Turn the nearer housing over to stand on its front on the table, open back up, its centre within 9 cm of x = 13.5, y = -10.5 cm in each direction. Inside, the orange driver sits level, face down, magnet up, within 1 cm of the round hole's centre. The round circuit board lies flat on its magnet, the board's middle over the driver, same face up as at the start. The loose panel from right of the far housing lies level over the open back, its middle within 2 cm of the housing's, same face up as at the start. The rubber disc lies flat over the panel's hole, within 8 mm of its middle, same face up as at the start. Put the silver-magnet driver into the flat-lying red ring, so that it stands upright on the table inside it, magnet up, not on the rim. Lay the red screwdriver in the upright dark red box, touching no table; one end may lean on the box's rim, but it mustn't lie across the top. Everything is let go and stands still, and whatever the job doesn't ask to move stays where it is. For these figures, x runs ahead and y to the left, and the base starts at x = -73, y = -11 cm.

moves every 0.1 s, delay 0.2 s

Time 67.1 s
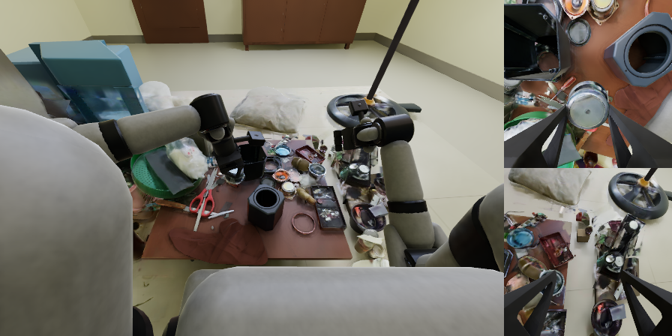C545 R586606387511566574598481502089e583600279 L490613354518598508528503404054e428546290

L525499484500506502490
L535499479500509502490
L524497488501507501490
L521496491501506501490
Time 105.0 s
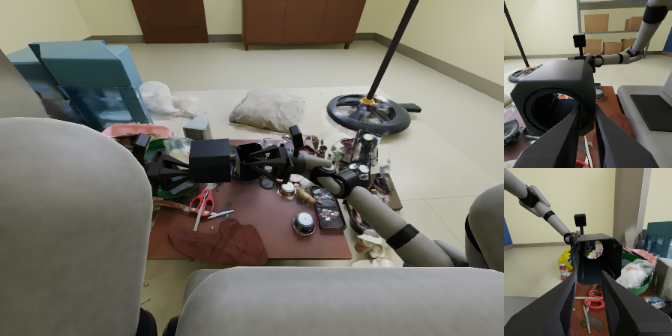C545 R499591344402482492491503600033e594597270 L466593336600504508508502400019e414537265

R488500494501498505500 L494494503500498496490
R491500496501499503500 L495494503501498497490
R491499496501498503500 L495492503501499497490
R492500496501498503500 L495492502501499496490
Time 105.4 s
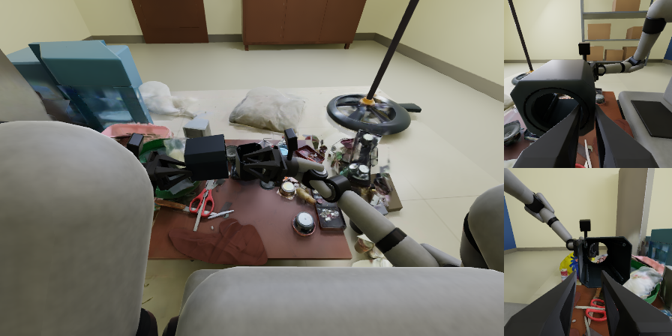C545 R495591342404476489488502599033e591600270 L464592336599498510510500401019e414538265

R491500496501499503500 L495493503501499496490
R491500496501499503500 L496494502501499497490
R494501497 L497494502
R497502498 L498494502e497503496
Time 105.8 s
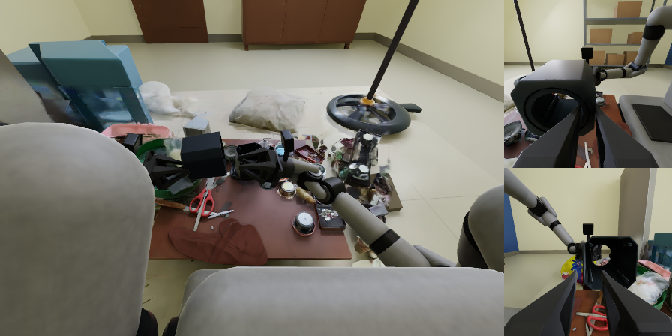C545 R492590340405472487486501599033e588601270 L463591336599494512512499401019e413539264

R498502499 L499494502e497503497
R498501499 L501498499
R498501499 L501499499
R498501499 L500496502
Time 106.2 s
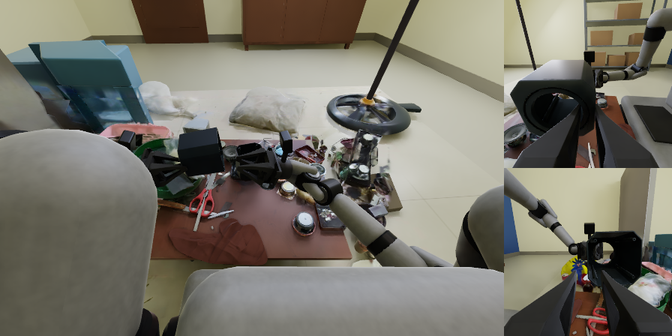C545 R492590340405471487486501599033e588602270 L462589337599493513513500401019e413540263

R498501499 L500497502
L500498502
hold
hold
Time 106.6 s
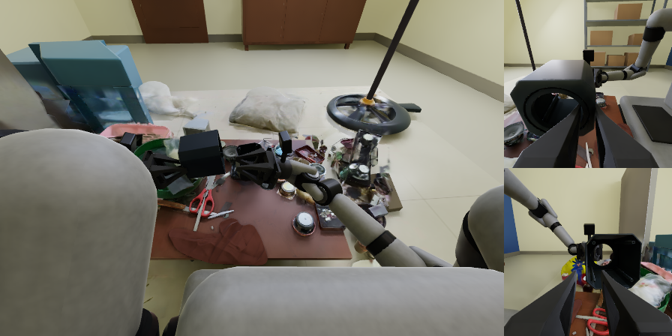C545 R491590340405471486486501599033e587602270 L462590337599493513513500401019e413539263

hold
hold
hold
hold
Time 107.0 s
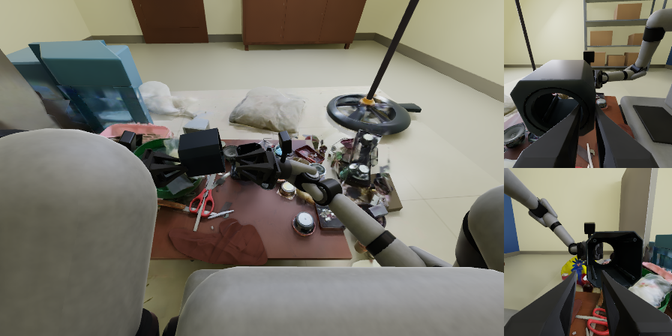C545 R491590340405471486486500599033e587602270 L462589337599493512512501401019e413539263

R490499498501499500500
R482498496
R481496496501499502500
R491496501
R493498502
R491498501
